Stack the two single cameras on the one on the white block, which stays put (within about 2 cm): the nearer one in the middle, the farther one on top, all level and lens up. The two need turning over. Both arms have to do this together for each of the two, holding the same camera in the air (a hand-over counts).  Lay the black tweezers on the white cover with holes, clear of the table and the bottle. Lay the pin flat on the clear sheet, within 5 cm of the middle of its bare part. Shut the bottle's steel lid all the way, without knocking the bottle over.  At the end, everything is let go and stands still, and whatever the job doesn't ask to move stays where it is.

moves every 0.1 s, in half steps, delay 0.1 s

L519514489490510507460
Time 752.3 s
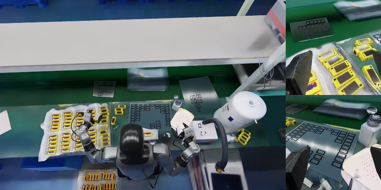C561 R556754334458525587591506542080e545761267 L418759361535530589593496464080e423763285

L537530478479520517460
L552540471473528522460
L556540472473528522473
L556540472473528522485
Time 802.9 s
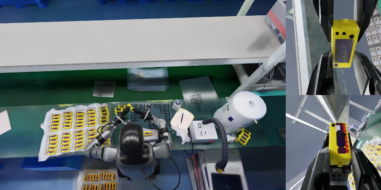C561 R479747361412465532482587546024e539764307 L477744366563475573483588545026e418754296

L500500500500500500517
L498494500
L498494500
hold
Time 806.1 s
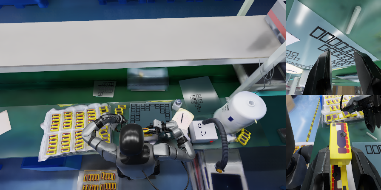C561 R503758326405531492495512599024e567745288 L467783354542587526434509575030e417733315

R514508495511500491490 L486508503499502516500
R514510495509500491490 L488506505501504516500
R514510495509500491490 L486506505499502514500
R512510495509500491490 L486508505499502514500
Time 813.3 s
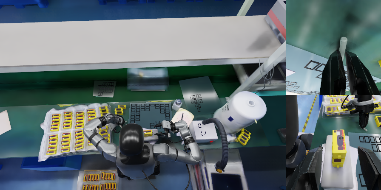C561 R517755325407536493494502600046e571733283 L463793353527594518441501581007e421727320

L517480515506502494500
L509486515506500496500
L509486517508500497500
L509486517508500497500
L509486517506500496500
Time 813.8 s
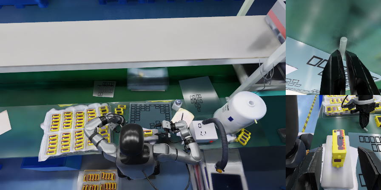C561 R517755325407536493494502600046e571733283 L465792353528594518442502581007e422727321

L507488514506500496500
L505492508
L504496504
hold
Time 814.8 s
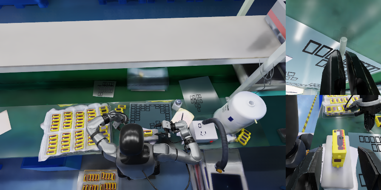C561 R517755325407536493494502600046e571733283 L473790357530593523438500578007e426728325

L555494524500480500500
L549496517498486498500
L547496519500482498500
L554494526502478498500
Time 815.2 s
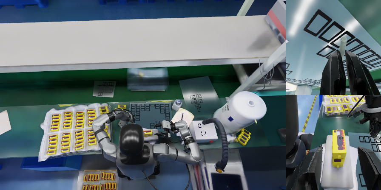C561 R517755325407536493494502600046e571733283 L480790360527593526431499573007e433730329

L551494517500484498500
L551494519500482498500
L555496522502478498500
L553496511500484496500
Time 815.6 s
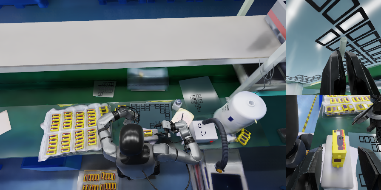C561 R517755325407536493494502600046e571733283 L489789364524592530425498566007e440732332

L551496515500480498500
L559498518502478498500
L554498509500484498500
L551498513500482498500
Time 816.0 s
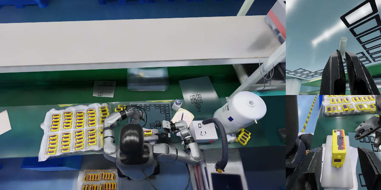C561 R517755325407536493494502600046e571733283 L500789365523591533419499558007e451733334

L557498518502478498500
L554498509502484498500
L529506512500490498500
L521512511
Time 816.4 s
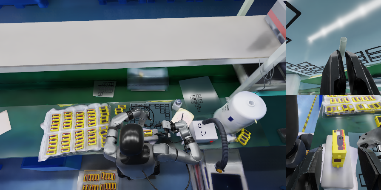C561 R517755325407536493494502600046e571733283 L508789368520591537413499548007e461735333

L526516506
L516516505
L502512506
L500510504
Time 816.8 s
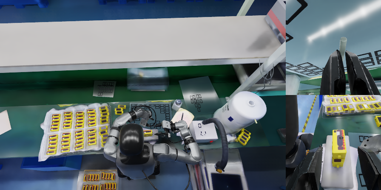C561 R517755325407536493494502600046e571733283 L513792368521591536413501549007e465735332

L500508500502502504514
L500506498502502504514
L498504498502502502510
L498504498
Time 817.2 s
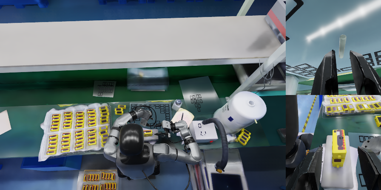C561 R517755325407536493494502600046e571733283 L513792369521591536412500548019e466735332

L500504498
L500504498
L500504498
hold
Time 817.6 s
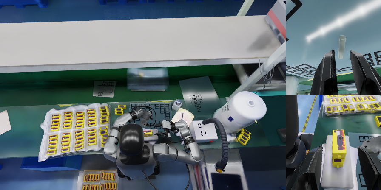C561 R517755325407536493494502600046e571733283 L513792369520591537413500549020e466735332

hold
L496480496500500502511
L494460496500500500511
L470428492498500500521
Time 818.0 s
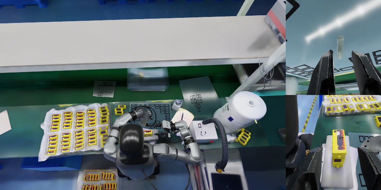C561 R517755325407536493494502600046e571733283 L512791369519591538413498549027e464734333

L450408491498500498516
L463432488496502496509
L497464484496506496500
L513488489496504496500
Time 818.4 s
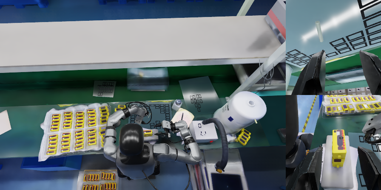C561 R517755325407536493494502600046e571733283 L504780368518591537412498548045e455730335

L506492496
L504492498
L504492500
L502494500
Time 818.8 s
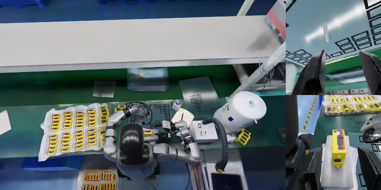C561 R517755325407536493494502600046e571733283 L505780367519591536413499549045e456730335

L502496502
hold
hold
hold
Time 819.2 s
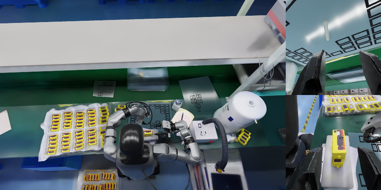C561 R517755325407536493494502600046e571733283 L505779368519591536413499549045e456729335

hold
hold
hold
hold
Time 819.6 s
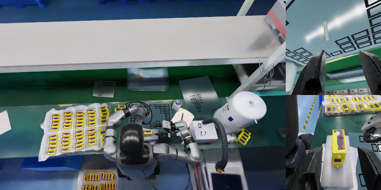C561 R517755325407536493494502600046e571733283 L505779368519591536413499549045e456729335

hold
hold
hold
hold
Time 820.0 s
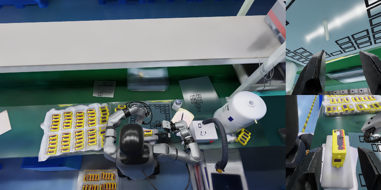C561 R517755325407536493494502600046e571733283 L505779368519591536413499549045e456729335

hold
hold
hold
hold
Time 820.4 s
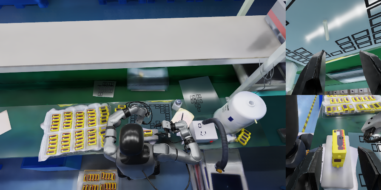C561 R517755325407536493494502600046e571733283 L505779368519591536413499549045e456729335

done
